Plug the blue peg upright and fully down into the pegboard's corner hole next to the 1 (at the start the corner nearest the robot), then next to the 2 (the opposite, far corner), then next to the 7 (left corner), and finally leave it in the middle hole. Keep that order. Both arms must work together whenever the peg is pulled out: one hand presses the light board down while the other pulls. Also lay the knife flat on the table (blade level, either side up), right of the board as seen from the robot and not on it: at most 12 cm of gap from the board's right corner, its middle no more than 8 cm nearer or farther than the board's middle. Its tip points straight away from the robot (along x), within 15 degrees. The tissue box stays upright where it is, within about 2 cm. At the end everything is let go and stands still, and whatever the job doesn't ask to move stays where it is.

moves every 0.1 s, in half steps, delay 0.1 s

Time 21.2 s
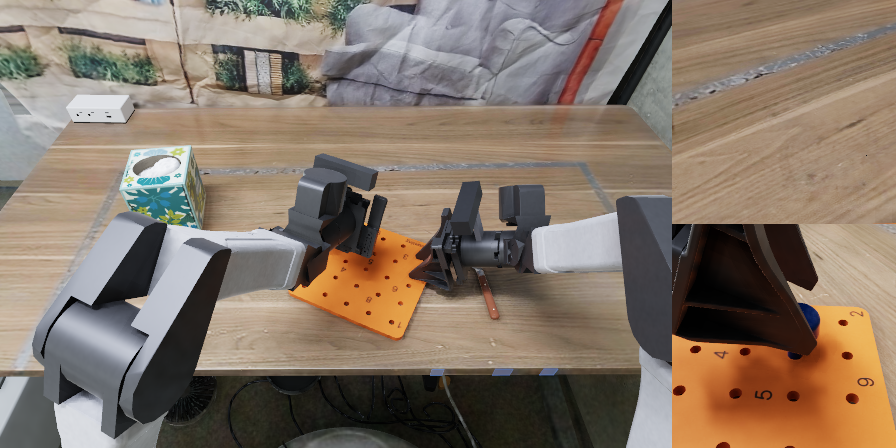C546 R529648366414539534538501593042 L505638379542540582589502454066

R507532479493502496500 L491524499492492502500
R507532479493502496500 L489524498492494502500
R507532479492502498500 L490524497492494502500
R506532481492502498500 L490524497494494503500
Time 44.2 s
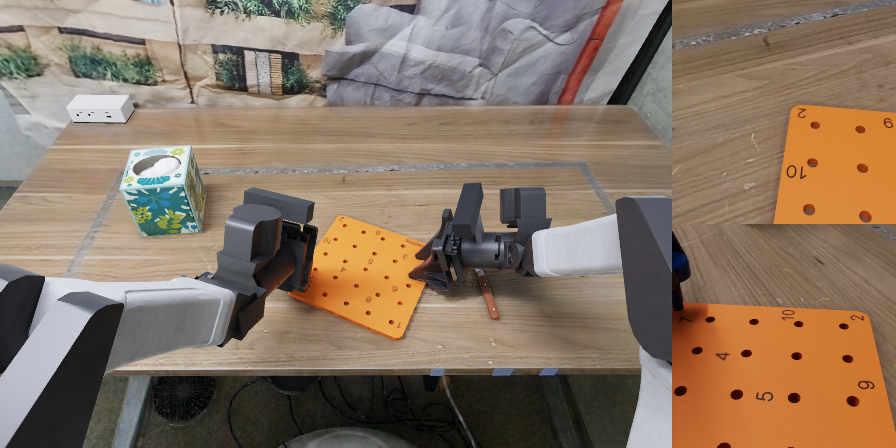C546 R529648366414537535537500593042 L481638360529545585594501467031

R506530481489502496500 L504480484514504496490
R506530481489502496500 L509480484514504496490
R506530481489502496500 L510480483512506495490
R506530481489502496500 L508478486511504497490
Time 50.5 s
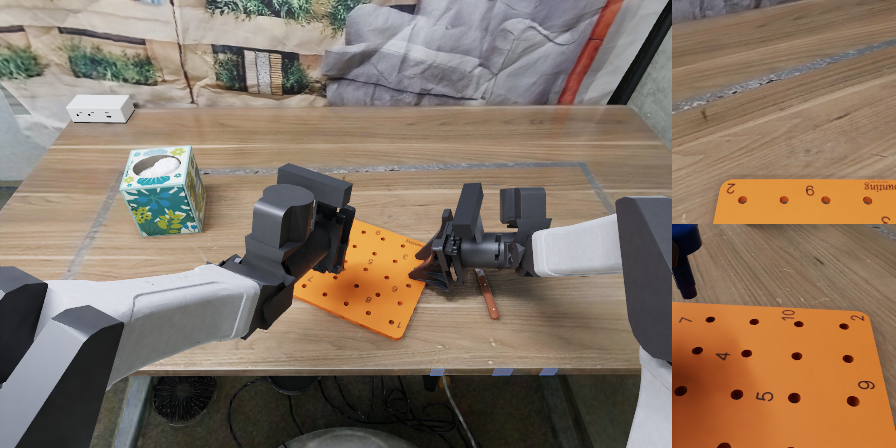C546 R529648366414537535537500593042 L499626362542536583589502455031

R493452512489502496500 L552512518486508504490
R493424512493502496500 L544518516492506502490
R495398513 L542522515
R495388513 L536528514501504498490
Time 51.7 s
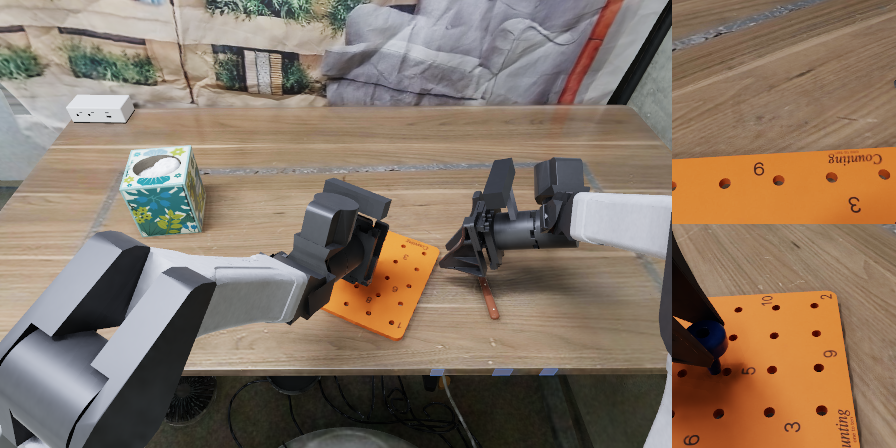C546 R542639365418545534542509590042 L508639364544545578586502450031

R536472509515490506500 L509480512506500494490
R533476510513492505500 L506480510505500496490
R531474511513494505500 L505484507
R524470514513496505500 L501488505
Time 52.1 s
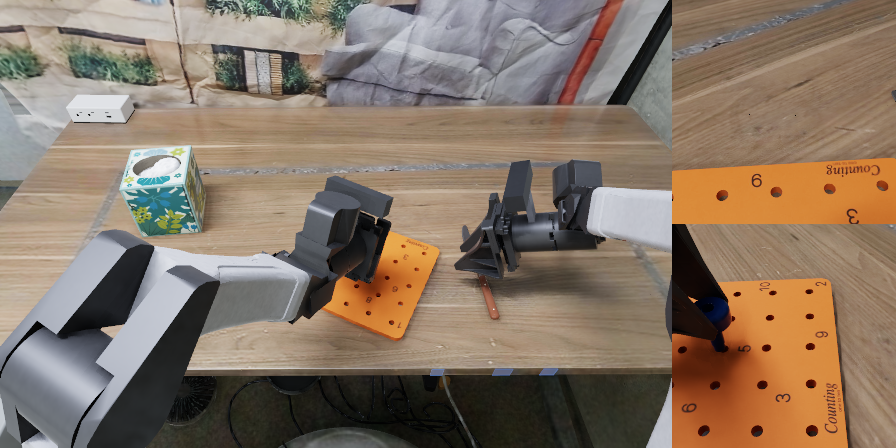C546 R548641364417545532540509591042 L509638365545543578586502450031

R520468518515496506500 L501490503
R519468520515496506500 L499494502
R520468521516496504500
R520468521516496504500
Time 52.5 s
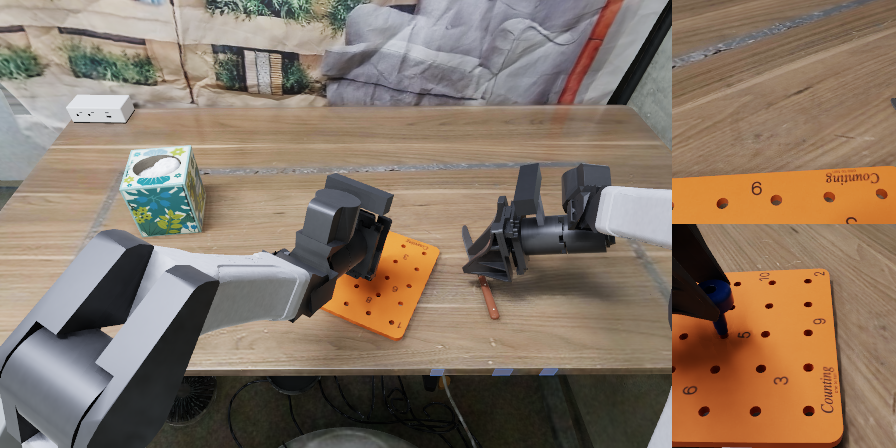C546 R551641363416545532539509591042 L509637366545542579586502450031

R520468521516496504500
R515468522515498506500
R510468522515498506500
R504466521515498506500
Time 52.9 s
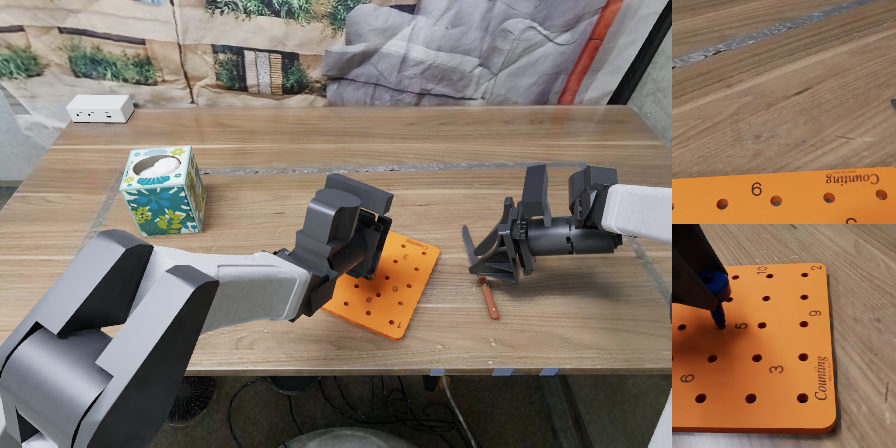C546 R553641363416544532539509592042 L509637366545542579586502450031

R503464523514498503500
R503466523514498503500
R503466523514498503500
R504468521514498503500
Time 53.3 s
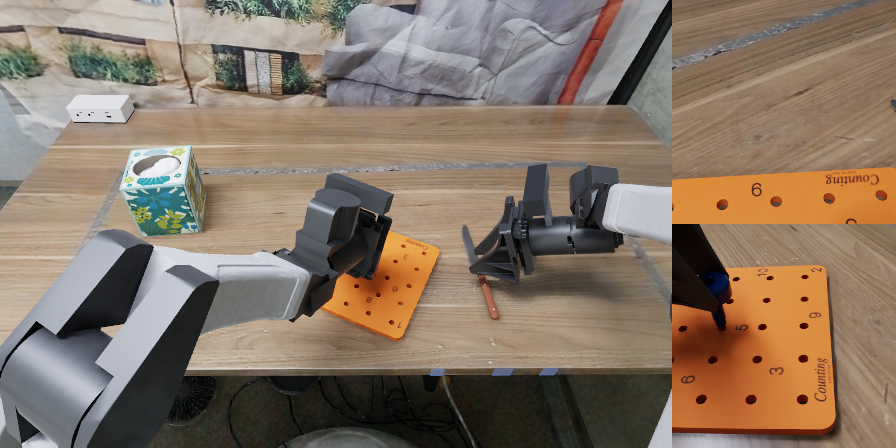C546 R553640364416544532539508592042 L509637366545542579586502450031

R504478514510500503500
R502486508506500501500
R501492505
R500492504
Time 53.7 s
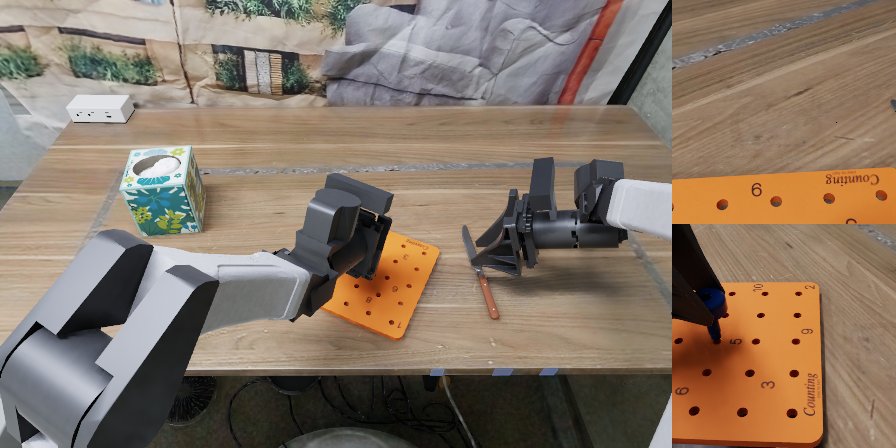C546 R553638365415541533538505592042 L509637366545542579586502450031

R501494505
R501494505
R501494505
R501494505
R501494503
R501496503
hold
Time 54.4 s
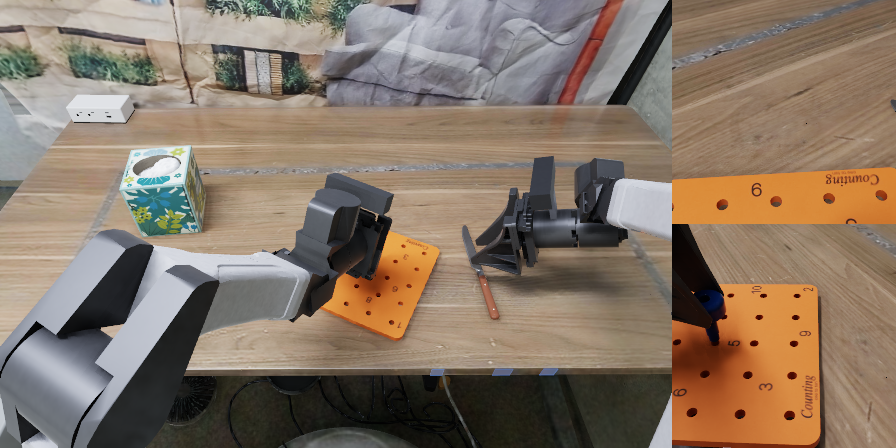C546 R554638366415541533538504592042 L509637366545542579586502450031

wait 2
L498500499501500503490
L498500499502502504490
L498502499
L496504500
L497504501
L497504501
L498504499
L498504499
L498504499
L498504499
L498504499
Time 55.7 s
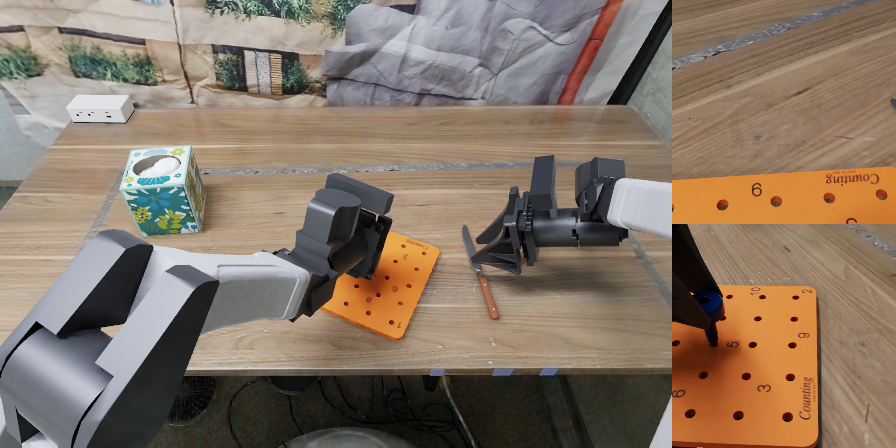C546 R554637366415541534538504592042 L509637366545542579586502449030

L498504499
L498504499
L499504497
L499504497
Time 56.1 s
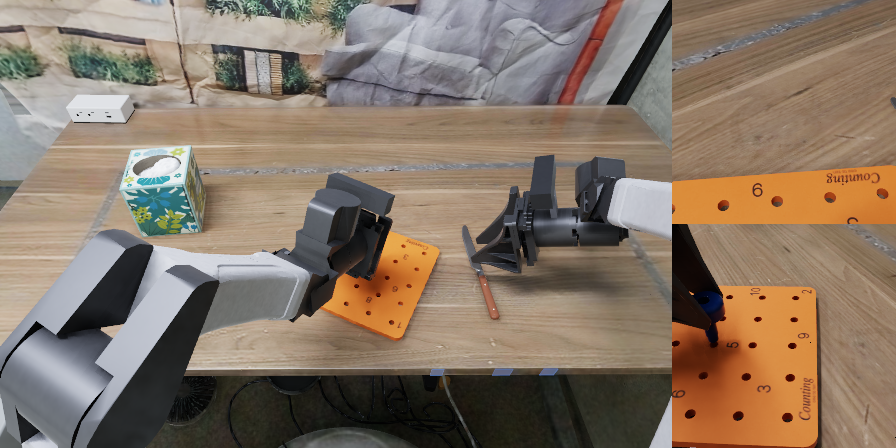C546 R554637366415541534538504592042 L509637366545542579586503449030

L499504497
L498504499
L499506497
L499506497
L499504497
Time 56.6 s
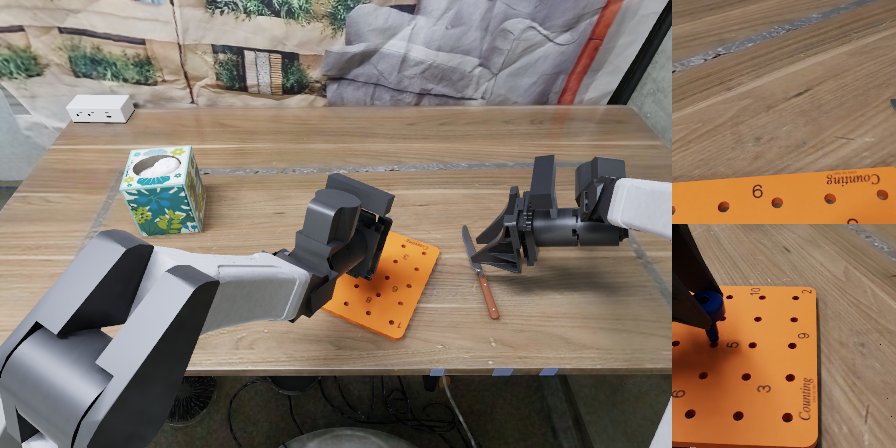C546 R554637366415541534538504592042 L509637366545542579586503449030

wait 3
L500508500497500501490
L498514499
L498516499496500502490
L499522497495500504490
L499528497494500503490
L499530497493500505490
L498536496493500505490
L498542496490500506490
L498544496490500506490
L498550496490500506490
L497554494489500507490
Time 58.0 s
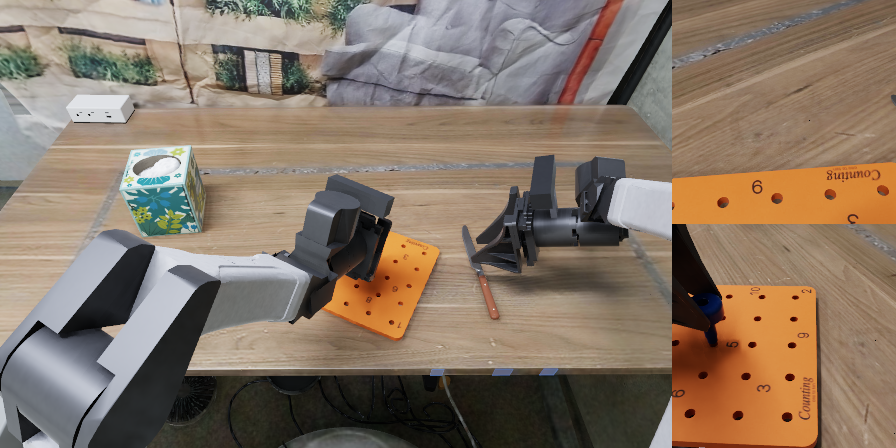C546 R554637366415541534538503592042 L509638365545542579586503449030

L497552494489500507490
L497552494489500507490
L496554495489500507490
L496552495489500507490
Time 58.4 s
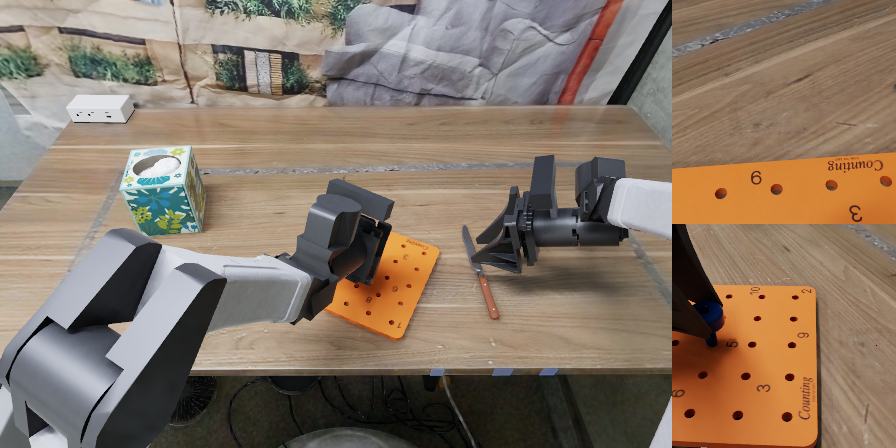C546 R554637366415541534538503592042 L509641365545544578586503449030

L496548495490500506490
L496544495490500506490
L497544494490500506490
L497544494490500506490
L497546494490500506490
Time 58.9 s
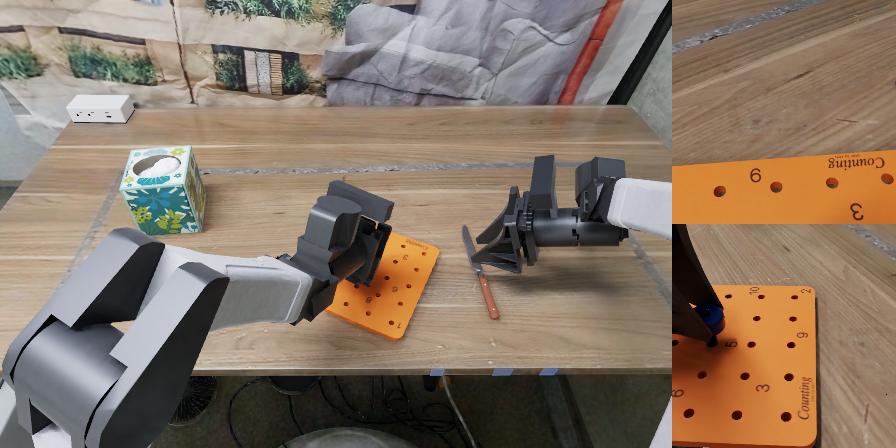C546 R554637366415541534538503592042 L509641365545544578586503449030

L495544493490500506490
L500500500500500500490
L500500500
L499500497
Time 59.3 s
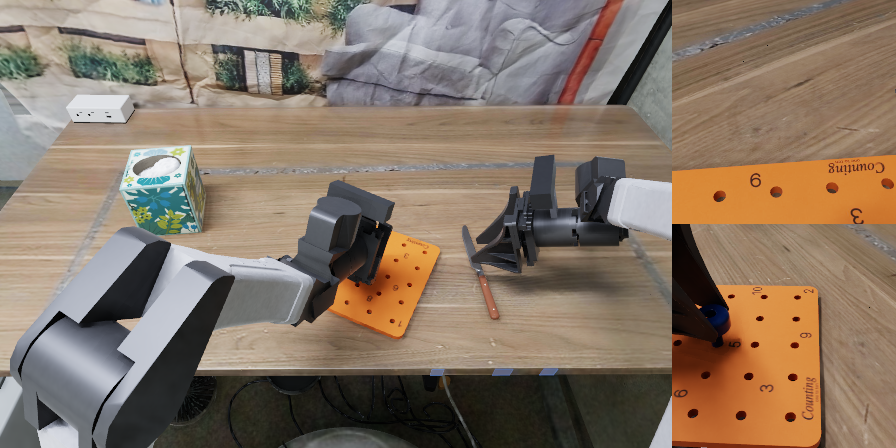C546 R554637366415541534538503592042 L509641366545542579586503449030

hold
L498500499499500502514
L498500499499500502510
L498500499499500502510
hold
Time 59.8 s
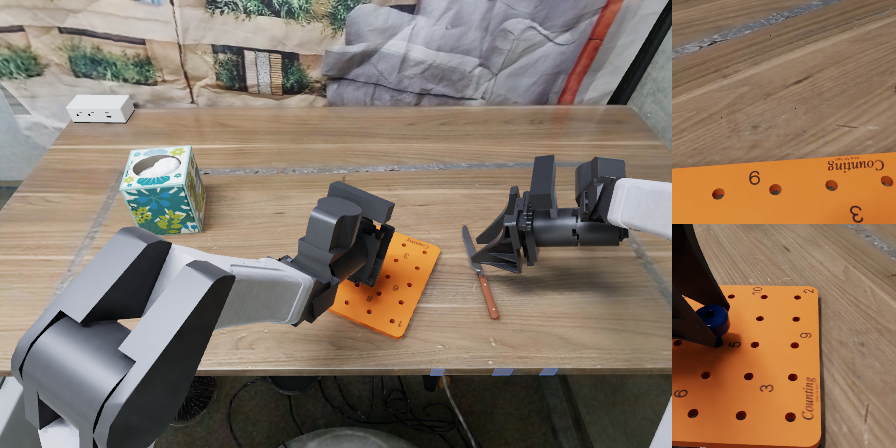C546 R554637366415541534538503592042 L509642366545543578586503449041

L501482505
L505474507507500495500
L504474509507500495500
L504474509507500495500
L505476507507500495500
L505476507507500495500
L505476507506500497500
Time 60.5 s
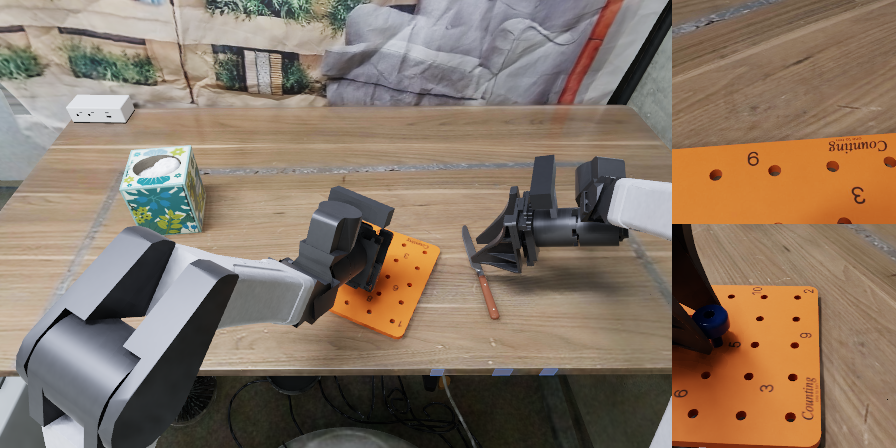C546 R554637366415541534538503592042 L509644365544546577586503449041

L503478506506500497500
L502480504506500497500
L501480505
L501484503
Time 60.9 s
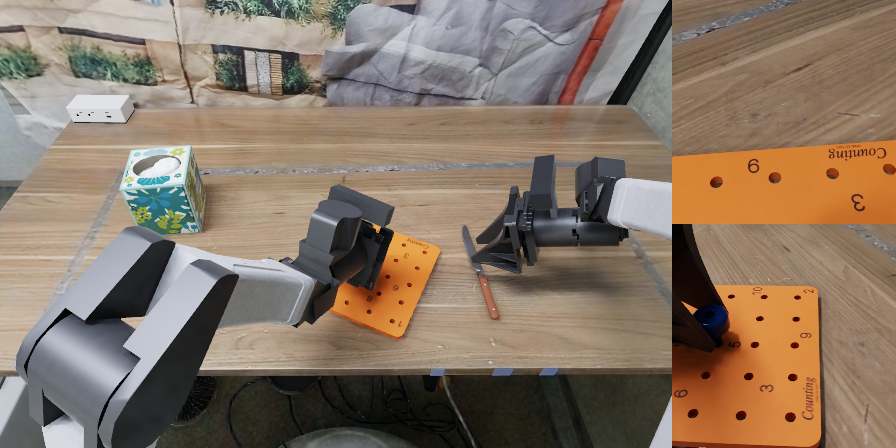C546 R554637366415541534538503592042 L509643366545544578586503449041

L500490500
L501496498
L498502499
L497506498
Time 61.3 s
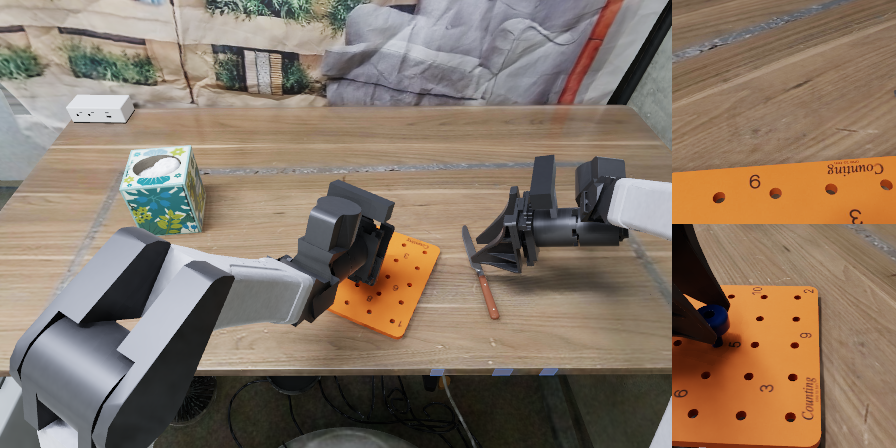C546 R554637366415541534538503592042 L510641366545542579586503449040

L498508496
L498506496
L498506496
L498506496
L498506496
L499506497
L498506496
L499506497
L498506496
L499506497
L499504497
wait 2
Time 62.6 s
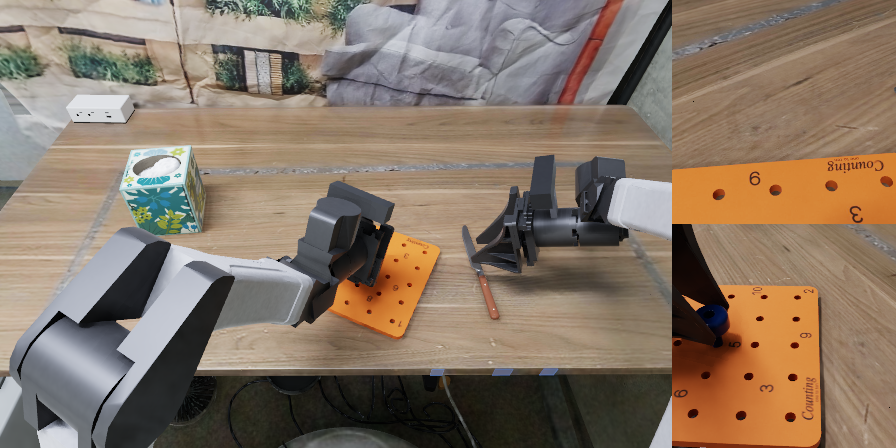C546 R554637366415541534538503592042 L509641366545542579586503449040

L500502500497500501529
L500502500497500501529
L500502500497500501518
hold
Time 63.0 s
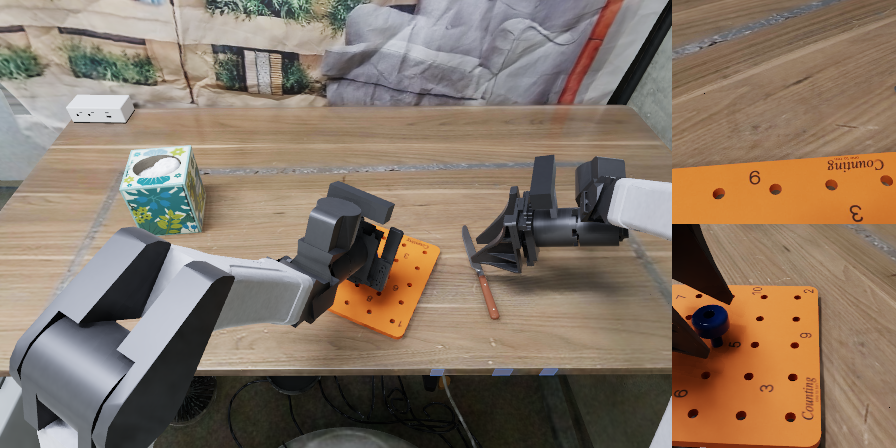C546 R554637366415541534538503592042 L509641366545542578586503449071

hold
hold
L501496503
L502494504
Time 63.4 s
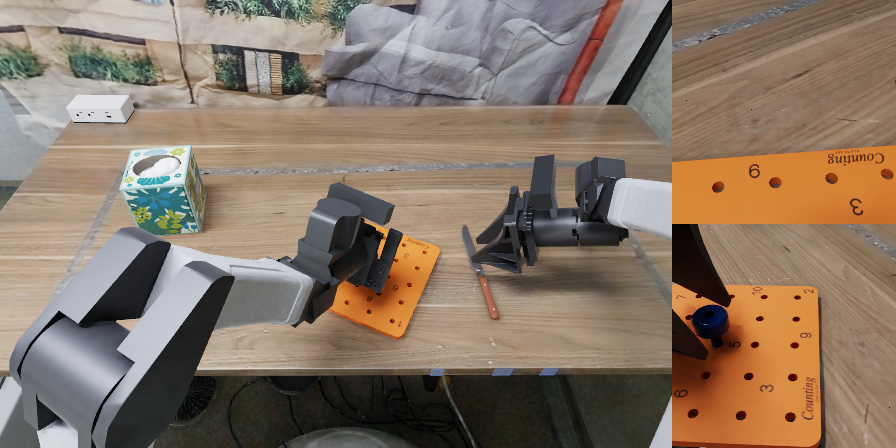C546 R554637366415541534538503592042 L509642366545544578586503449069

L502494504
L504494505
L493476489
L484460472
L475440456
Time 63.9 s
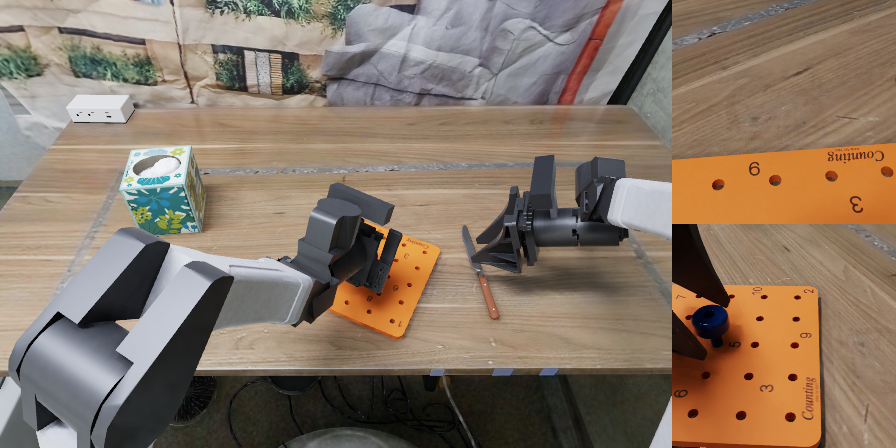C546 R554637366415541534538503592042 L509640365545544578586503449069

L467434442
L458438432
L452446422494500503500
L455464426490500506500
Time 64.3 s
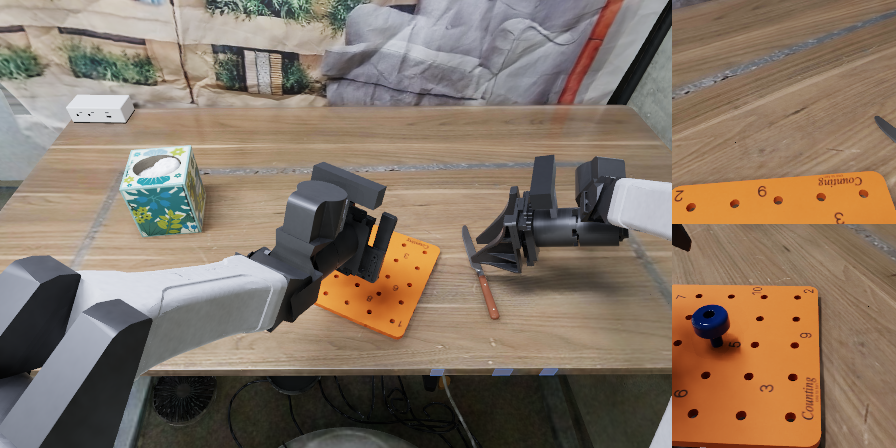C546 R554637366415541534538503592042 L505624359546538580586503449069

L461476431489500507500
L471508454487500506500
L479536467486500508500
L485554478483500509500
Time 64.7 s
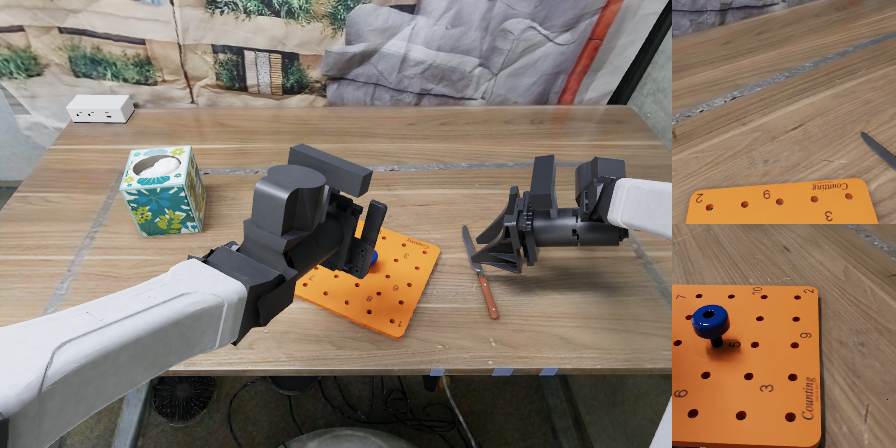C546 R554637366415541534538503592042 L501612351547536581586503449069

L490556481486500508500
L493548484489500507500
L495544485490500506500
L494534490493500505500
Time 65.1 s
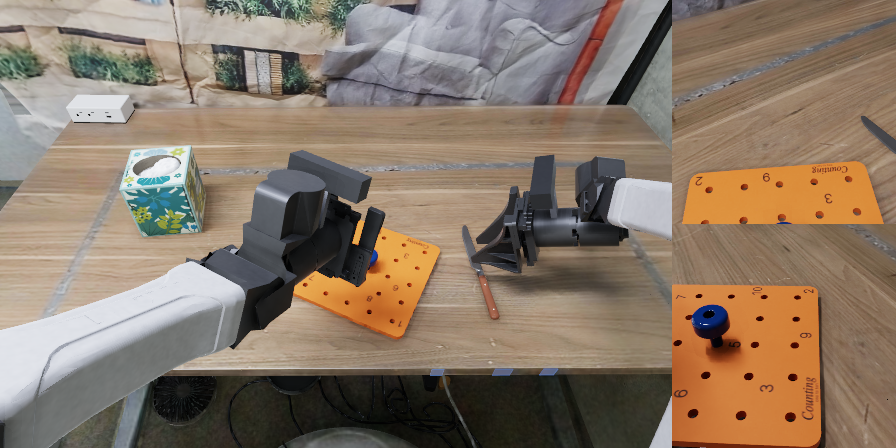C546 R554637366415541534538503592042 L500616350546540579586503449069

L496522495
L498514499
L500510500
L501506503
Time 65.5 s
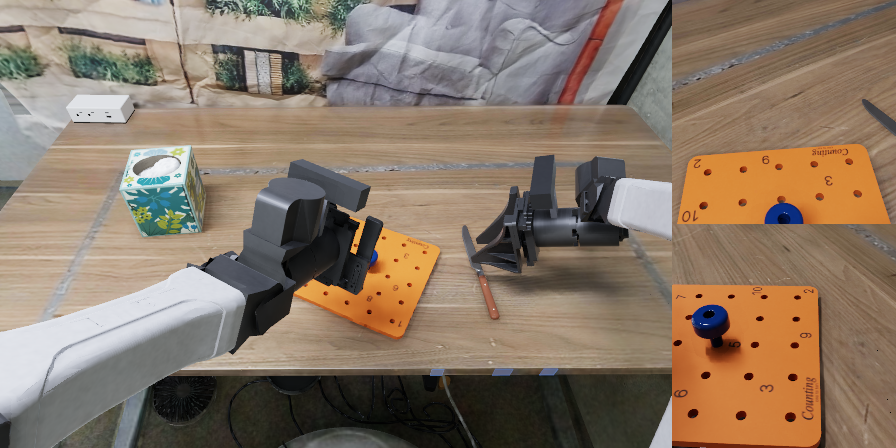C546 R554637366415541534538503592042 L499618349545542579586503449069

L501506503
L501506503
hold
hold
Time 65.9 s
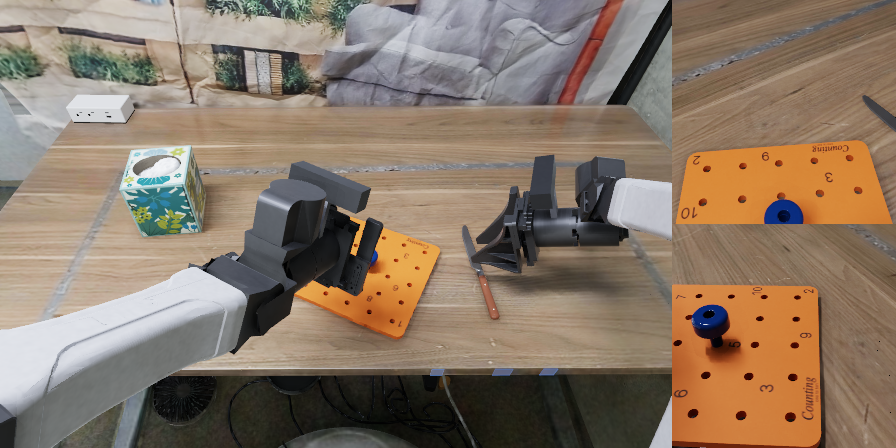C546 R554637366415541534538503592042 L499619349545543578586503449069

hold
hold
L502496501
hold
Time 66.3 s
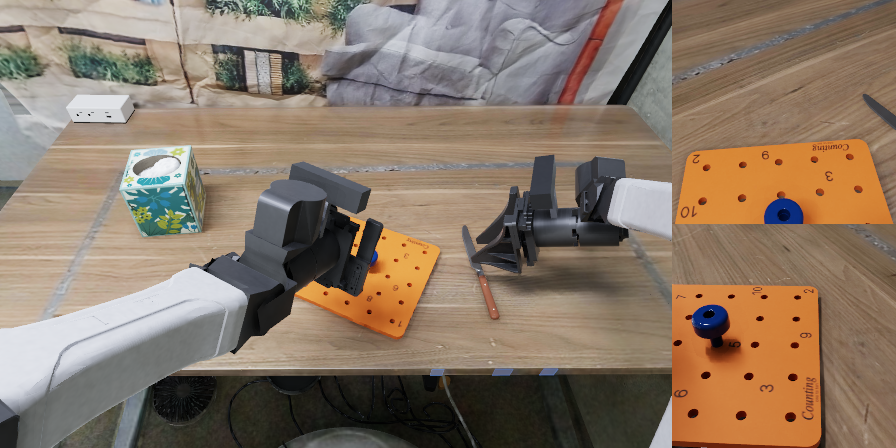C546 R554637366415541534538503592042 L499619349545543578586503449069

hold
hold
hold
hold
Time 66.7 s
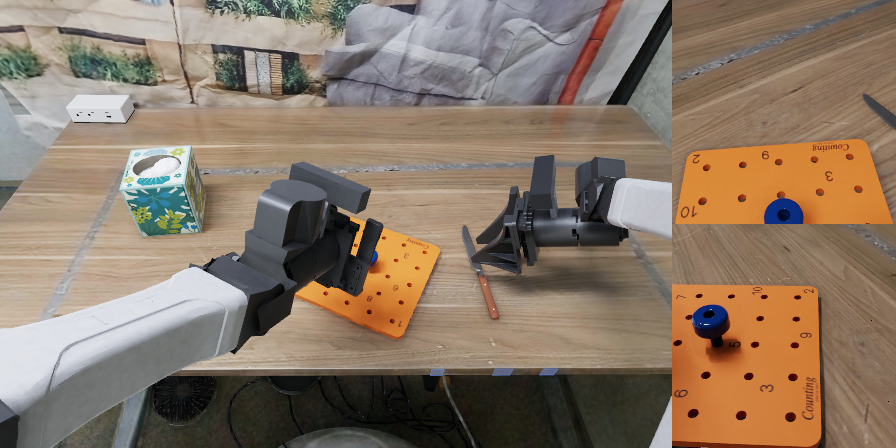C546 R554637366415541534538504592042 L499619349545543578586503449069

hold
hold
hold
hold
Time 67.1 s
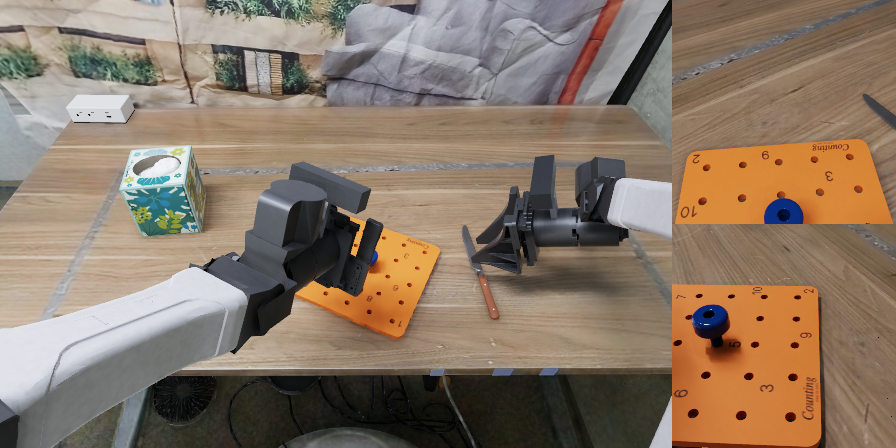C546 R554637366415541534538504592042 L499619349545543578586503449069

done
